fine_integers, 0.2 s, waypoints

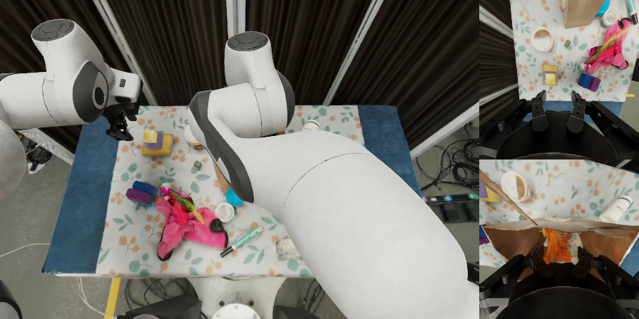R 524 7 211, -11 -3 -99, 28 -96 0, 73. L 546 345 221, -1 0 -100, -99 -11 1, 55. Camera 201 -14 879, 39 6 -92, 10 -99 -2
52378,739,21069,30893,4368,-1830,7271,54560,34456,22138,23315,-20959,-53,5501

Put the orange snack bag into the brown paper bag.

52372,718,18974,30945,4400,-1724,7263,54566,34460,22141,23319,-20958,-54,5546
